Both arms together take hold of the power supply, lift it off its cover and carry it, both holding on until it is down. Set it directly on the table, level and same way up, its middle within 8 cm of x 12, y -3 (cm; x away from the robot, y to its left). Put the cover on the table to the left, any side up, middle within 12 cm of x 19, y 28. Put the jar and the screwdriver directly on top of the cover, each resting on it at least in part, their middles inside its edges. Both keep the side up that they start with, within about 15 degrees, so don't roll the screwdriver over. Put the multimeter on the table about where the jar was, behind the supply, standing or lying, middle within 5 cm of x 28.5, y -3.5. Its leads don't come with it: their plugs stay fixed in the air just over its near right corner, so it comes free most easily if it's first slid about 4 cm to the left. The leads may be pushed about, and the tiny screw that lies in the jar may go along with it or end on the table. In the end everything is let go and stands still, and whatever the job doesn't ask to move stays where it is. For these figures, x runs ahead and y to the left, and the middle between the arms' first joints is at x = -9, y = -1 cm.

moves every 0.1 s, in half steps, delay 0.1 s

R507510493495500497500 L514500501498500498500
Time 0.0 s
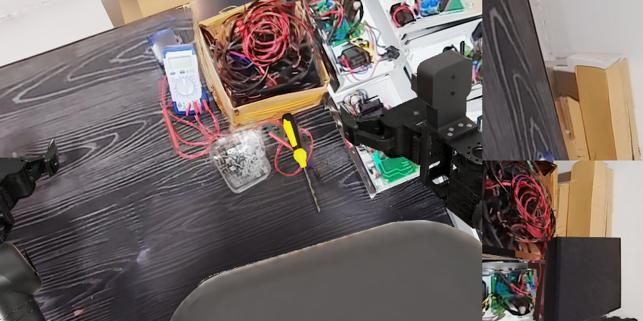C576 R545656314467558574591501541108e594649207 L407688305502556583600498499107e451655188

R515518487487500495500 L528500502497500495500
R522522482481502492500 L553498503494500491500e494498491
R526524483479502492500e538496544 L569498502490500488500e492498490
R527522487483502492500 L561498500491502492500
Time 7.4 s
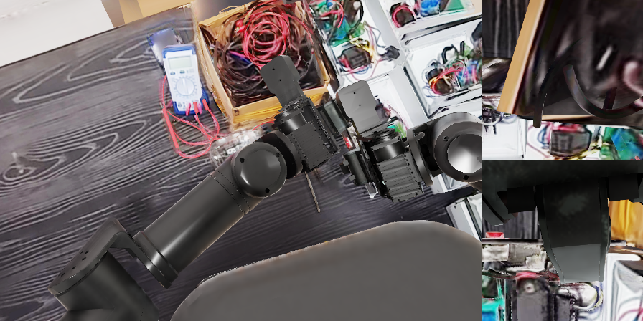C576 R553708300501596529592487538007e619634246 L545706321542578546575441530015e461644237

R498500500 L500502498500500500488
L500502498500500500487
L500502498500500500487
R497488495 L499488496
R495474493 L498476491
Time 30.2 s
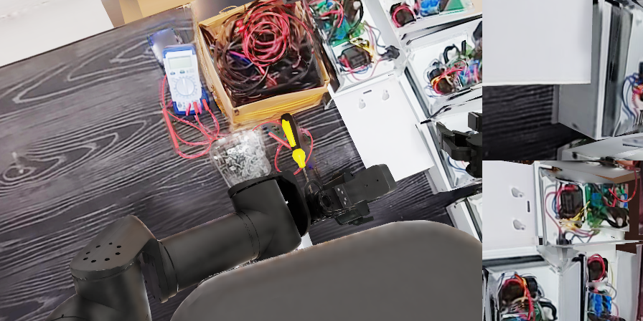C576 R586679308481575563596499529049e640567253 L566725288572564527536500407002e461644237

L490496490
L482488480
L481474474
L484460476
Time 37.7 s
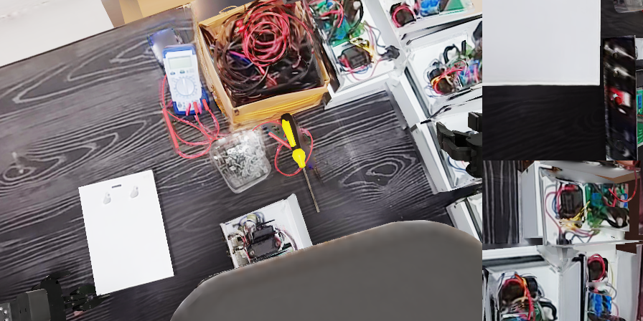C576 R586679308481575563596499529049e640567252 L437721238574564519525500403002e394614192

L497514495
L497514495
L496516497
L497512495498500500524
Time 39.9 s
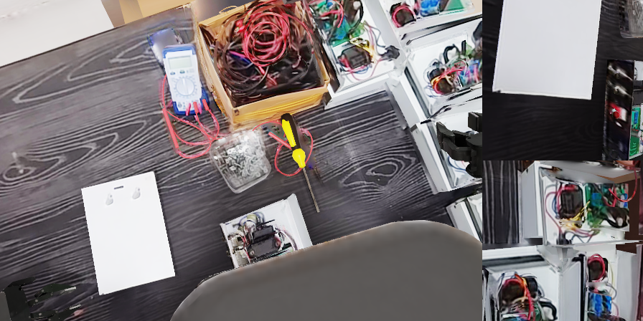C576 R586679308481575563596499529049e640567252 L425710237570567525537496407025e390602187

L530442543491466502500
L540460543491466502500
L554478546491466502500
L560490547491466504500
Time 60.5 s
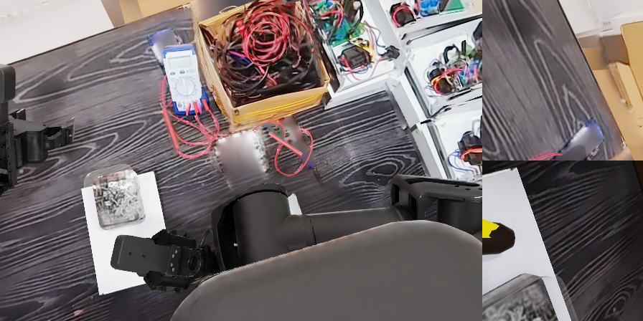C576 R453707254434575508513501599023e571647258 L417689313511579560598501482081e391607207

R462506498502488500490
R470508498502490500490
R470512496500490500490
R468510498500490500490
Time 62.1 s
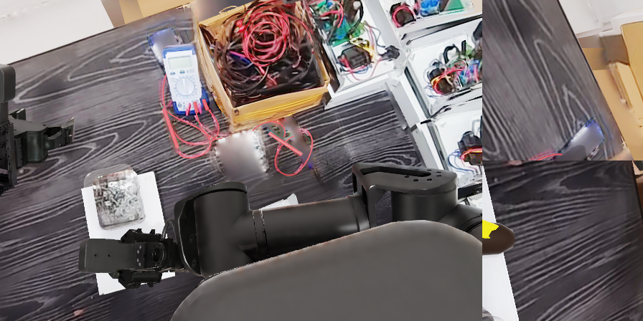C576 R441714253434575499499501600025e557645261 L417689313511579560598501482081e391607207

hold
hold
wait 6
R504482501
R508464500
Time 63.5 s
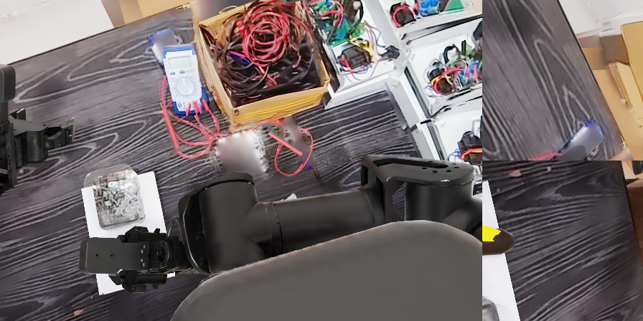C576 R445704253434575499499501600040e562644263 L417689313511579560598501482081e391607207

R558484526502514500500
R561490523500514500500
R559490522498514502500 L507502504
R564490525498514500500 L517504506500498498500
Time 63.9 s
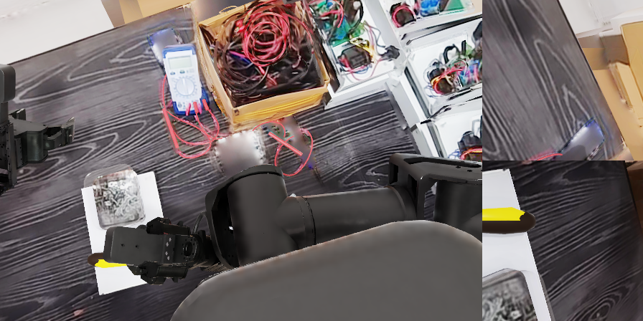C576 R455701257434575505508500600040e572645263 L417689313511579560598501482081e392607207

R570492528500516500500 L521506506
R547492518500510500500 L513506505501500496500
R549494518500510500500 L527512508499498494500
R558490524500514502500 L538518512499496494500
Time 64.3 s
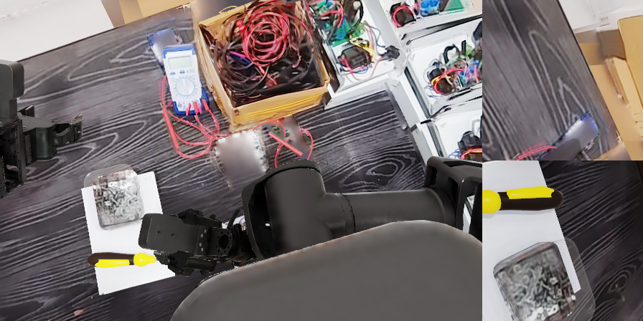C576 R466699262435575511516500599040e583644262 L421689315512579561598499483081e393609209

R570492528500516500500 L552520517499498494500
R547494518500510500500 L531514510
R547492520500510500500 L537516510501496494500
R558490524500514502500 L548520516502494492500
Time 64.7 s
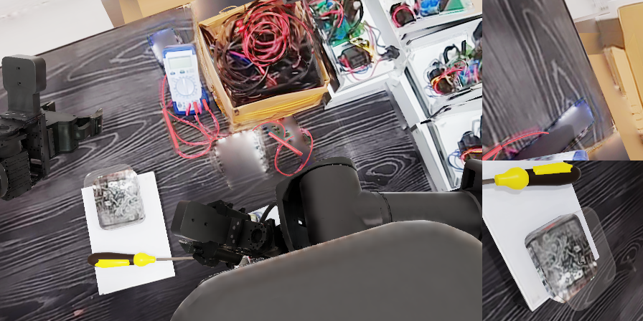C576 R477698266436575516525500597040e594643259 L428692318513578561599496484081e395614212

R569492530500516500500e567484471 L564526517500496490500
R549494518500510500500e544490476 L542518513499498494500
R547494518500510500500 L540520512499498494500
R559492522500512500500 L547522518499496494500
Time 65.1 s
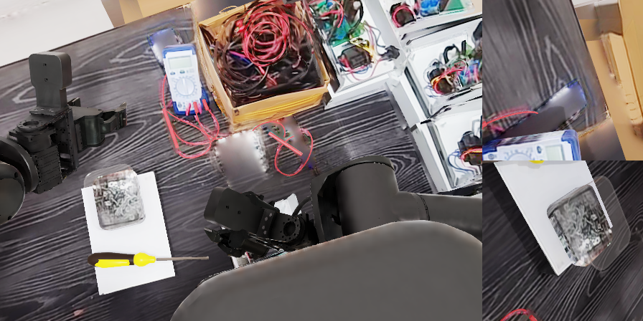C576 R489697271438575522534500594040e605640256 L438695322516577562599491487081e399619216

R572492529500516500500 L562524519500496492500e537542520
R549492518500510500500 L543518511e527532510
R549494518500510500500 L539518510499496494500
R558490524502514502500 L542520517499496494500
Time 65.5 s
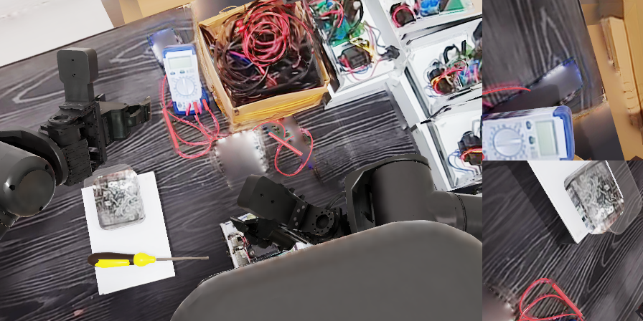C576 R499696275440575527541500591040e613635253 L448698325518576563598487488081e404624219

R572492529502516498500 L556522517500496492500
R549494518500510498500 L537516510
R547492520500510500500e535474481 L529516506
R558490524500512502500e543464478 L529514510501498496500
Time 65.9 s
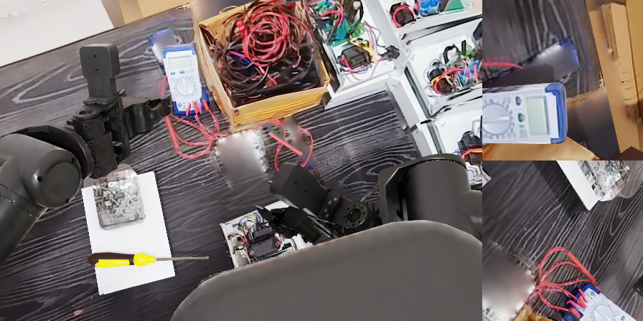C576 R511695280443575533550500587040e623628250 L456701329519575563598483491081e410629223

R572492527500514500500 L536514512
R550496516500510500500 L522512504498498498500
R548494516500510500500 L514510501
R559492522500514500500 L510508502498498498500
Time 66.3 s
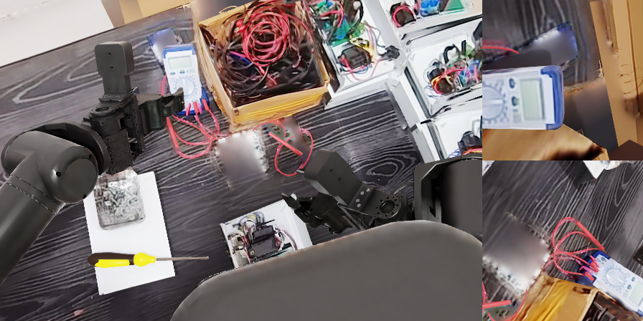C576 R521694284445575537556500583040e630621247 L462703331520574564598481492081e413631225

R574492529500516498500 L514508503
R549494518500510498500 L508506500
R542494515500508498500 L504504499e507510493
R540492514500508500500 L498504498e506508493
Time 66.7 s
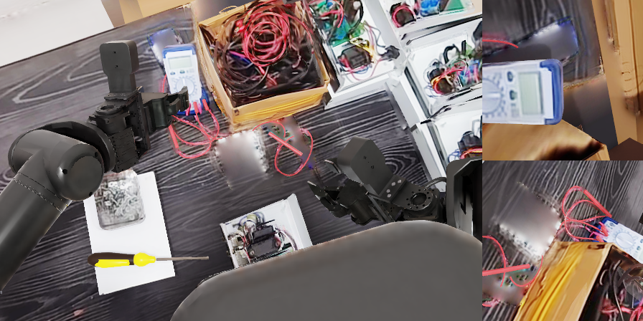C576 R534692289449575542564500577040e636611247 L464704332520574564598480492081e415632226

R543494517502508500500 L501504496
R534496513500508500500 L499504496
R525500507 L500504498
R520498510500504500500 L500502498
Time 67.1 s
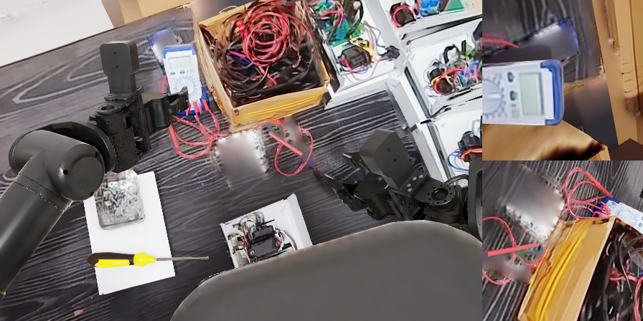C576 R540691291451575545568500573040e639605247 L464704332520574564598480492081e416633226

R519498508
R517498508500502498500
R515498507
R513496507502504500500
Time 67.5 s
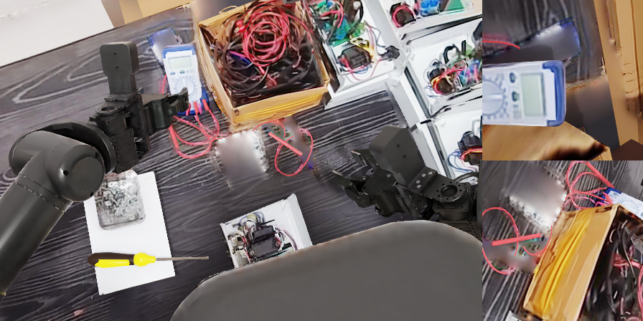C576 R544691292453575546569500572040e640602247 L464704331520574564598480493081e416633226

R511498504
R510500502
R509500504
R505498503
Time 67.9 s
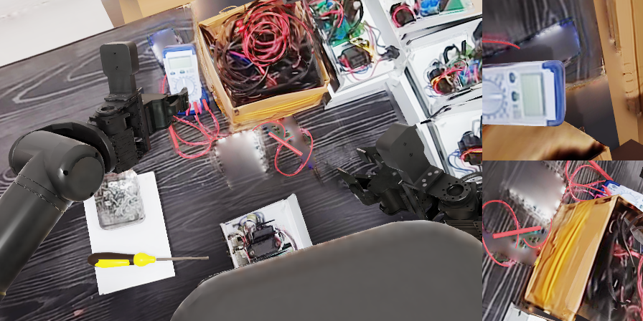C576 R546691293453575547571500571040e640600247 L464704331520574564598480493081e416633226

hold
hold
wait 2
L504510509
L509520518
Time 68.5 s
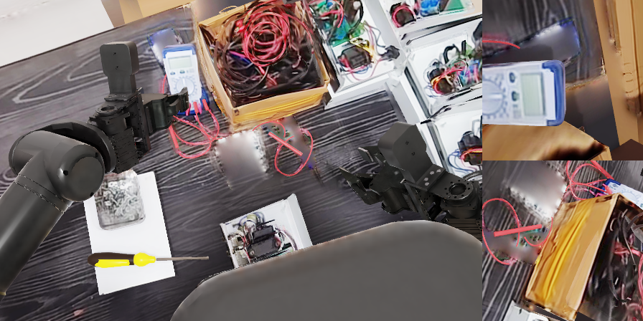C576 R547691294453575547571500571040e641599247 L464704331520574564598480493081e416633226

L511536535
L513546548502502500500
L508530532
L501528525
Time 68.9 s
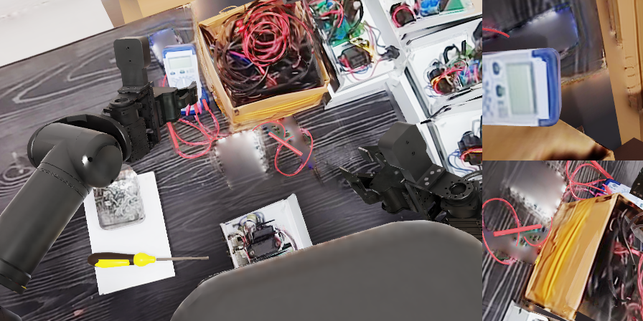C576 R547691294453575547571500571040e641599247 L467711338522574564597479491081e423635232

L503532533
L509536535
L506532532
L499526524
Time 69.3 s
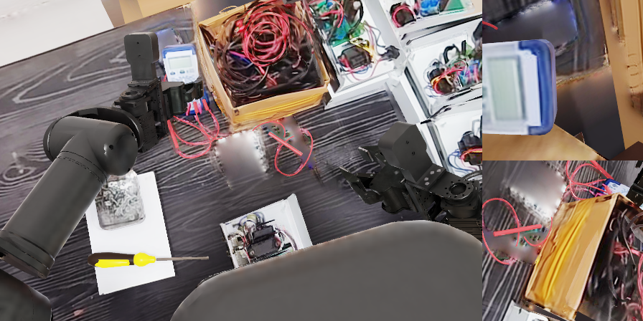C576 R547691294453575547571500571040e641599247 L469718343522574564597479491081e431636237

L498520520
L491510513499488514488
L487502505497478526488
L494496499497478526480
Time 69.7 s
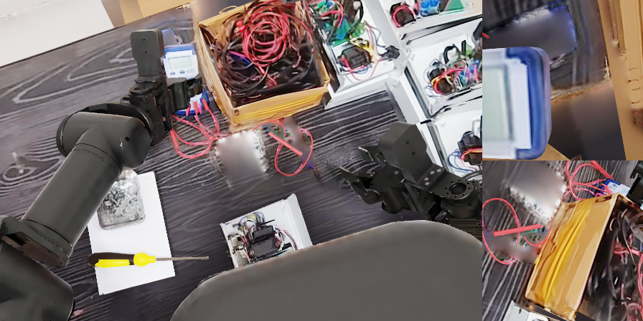C576 R547691294453575547571500571040e641599247 L467722347512576564599486498075e437636241

L495498497499478526486
L498500498499488516463
L502502498499498504469
L494502501500500502479
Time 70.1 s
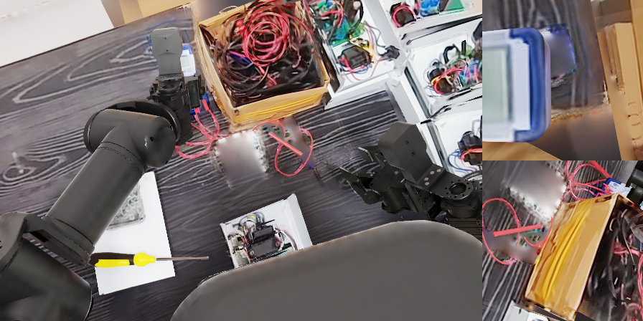C576 R546691294453575547571500571040e641599247 L468721346494577564600500509050e441637242

L492502500500500502482
L492502500500500502482
L492502500500500500482
L478500496
L461498490
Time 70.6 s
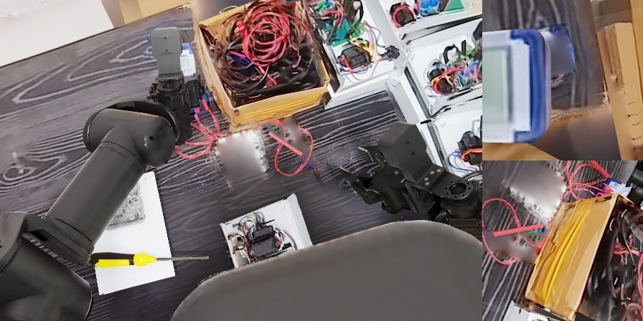C576 R546691294453575547571500571040e641599247 L468721346494577564600500509048e441637242

L463478490
L477458493
L493434503
L499424506
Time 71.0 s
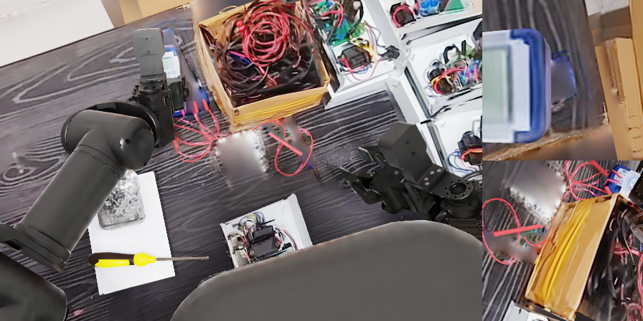C576 R546691294453575547571500571040e641599247 L460717343493578562600501510048e433636239

L502434511
L500450512
L503474507
L503486507e504504499
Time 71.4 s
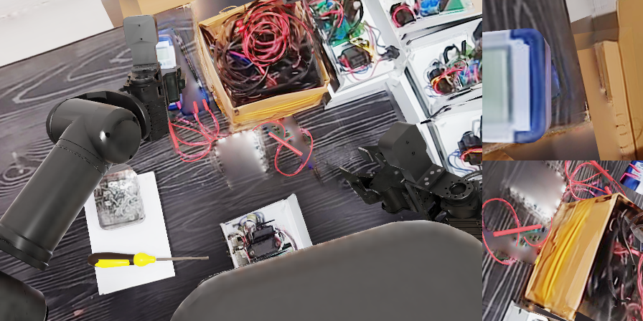C576 R546691294453575547571500571040e641599247 L460707344494578563600501509048e429635238

L503492507
L505494503
L505496503
L504496503
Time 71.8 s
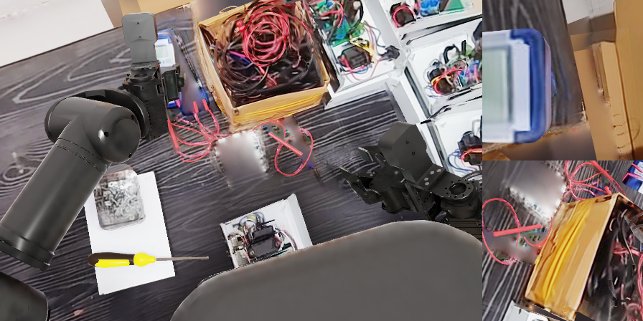C576 R546691294453575547571500571040e641599247 L459706344494577563600501509048e429635237

L502496502
L502496502
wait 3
L507500485
L512500472
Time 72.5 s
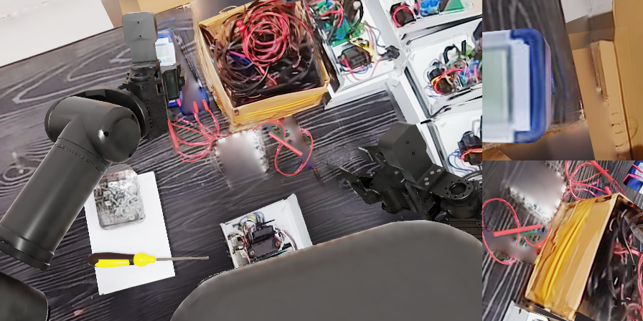C576 R546691294453575547571500571040e641599247 L460706344494577564600500509048e429635236

L521502447
L526500434
L527502436500500500490
L527502436
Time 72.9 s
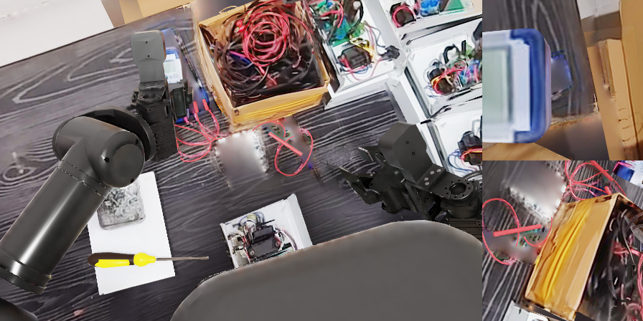C576 R546691294453575547571500571040e641599247 L464705335493577564600501510048e426638230

L528502432
L531504427e499522447
L523504448e504518460
L525504448498498500490
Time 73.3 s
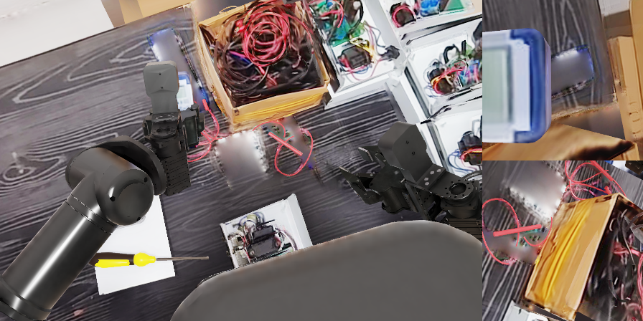C576 R546691294453575547571500571040e641599247 L469705322493576564600501509048e424641221

L524500442
L535504428
L525504448
L535508456
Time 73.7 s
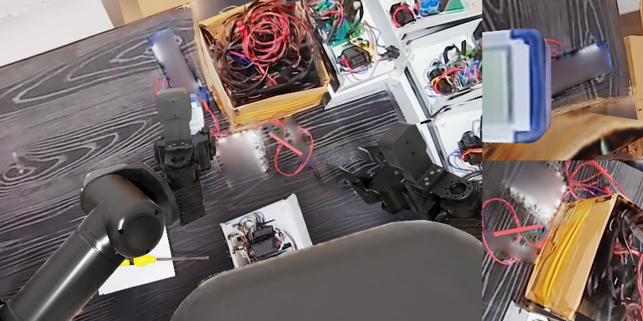C576 R546691294453575547571500571040e641599247 L474705311492577564599501511048e425644213

L546508456
L564514446
L542510464
L546516483e537520491
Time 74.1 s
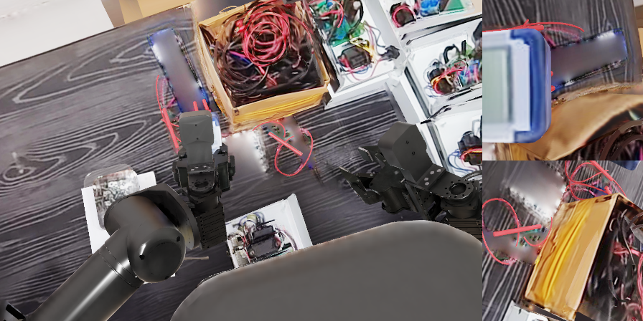C576 R546691294453575547571500571040e641599247 L483706303492577564599501511048e428647210

L556520495e553524499
L565526491496498497490
L542536492
L527540495
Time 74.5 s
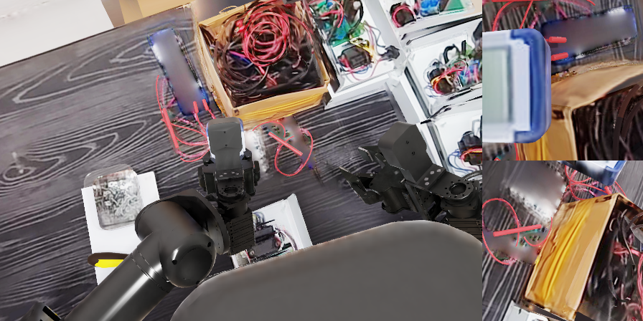C576 R546691294453575547571500571040e641599247 L493708302493577564599500511048e436650209

L520540494
L515528495
L507524495
L503522496
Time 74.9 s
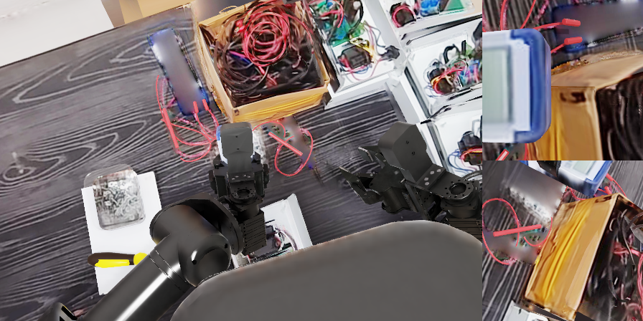C576 R546691294453575547571500571040e641599247 L497715303492577564599500512048e441652210

L499522496
L501520496
L501518496
L503518495
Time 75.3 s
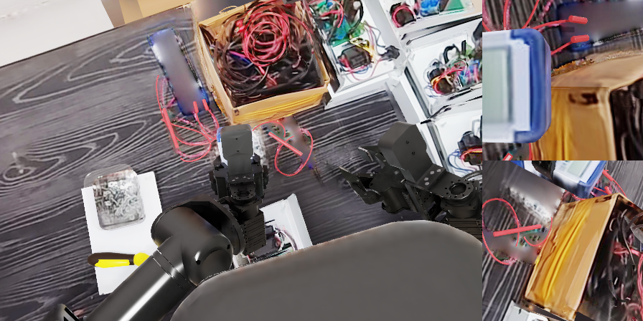C576 R546691294453575547571500571040e641599247 L497718303492577564599500512048e442652210

L501518496
L501512494500500500532
L501506496500500500532
L501506494498502502526
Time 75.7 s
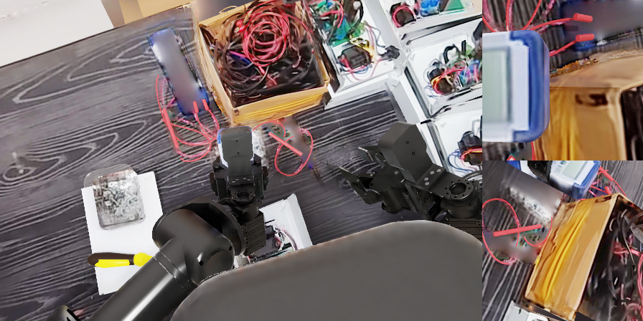C576 R546691294453575547571500571040e641599247 L497720303492576564599500512061e442652210

L501506494498502502509
L501504496
hold
hold
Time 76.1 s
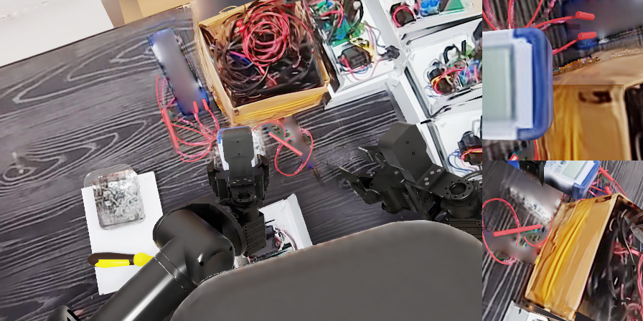C576 R546691294453575547571500571040e641599247 L497721302492577564599501511078e442652210

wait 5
L502490490
L502478482
L507460467
L507448456
L509432455
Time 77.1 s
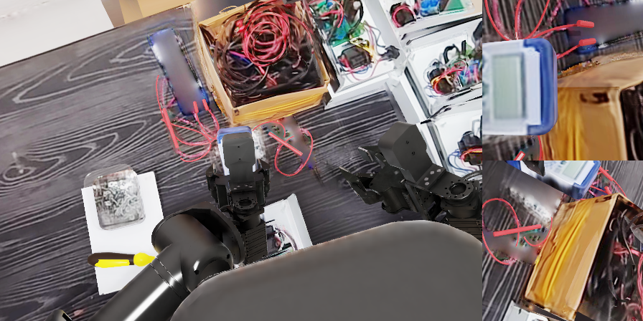C576 R546691294453575547571500571040e641599247 L497715298492577563599502511078e440652207

L509424457
L509430467
L508444473
L504462482e505504476
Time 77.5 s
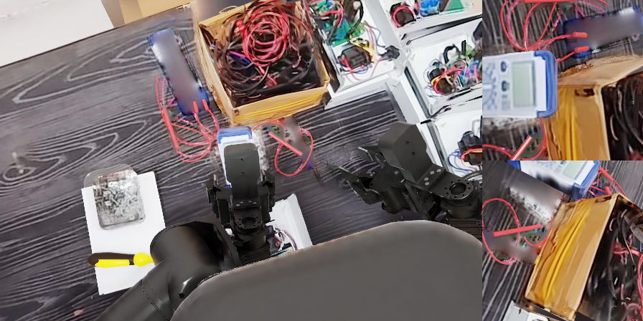C576 R546691294453575547571500571040e641599247 L498702290492577563599501511078e436651203

L502474488e511506476
L502488492
L502494498
L500498498
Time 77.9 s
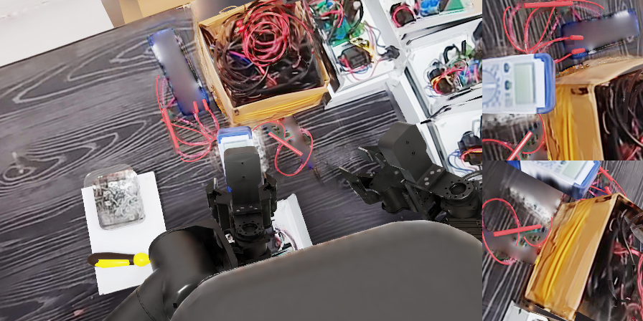C576 R546691294453575547571500571040e641599247 L499698288492577563599501511078e437652200

hold
hold
hold
hold
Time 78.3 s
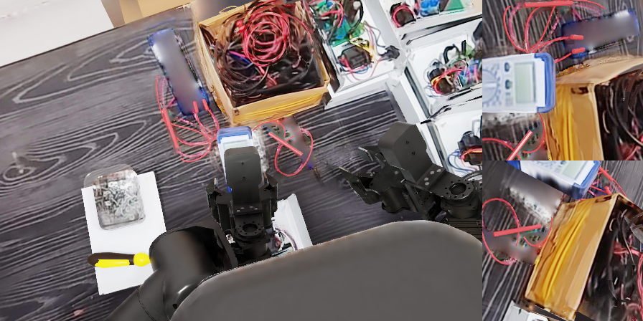C576 R546691294453575547571500571040e641599247 L499697288492577563599501511078e437652200

hold
hold
hold
hold
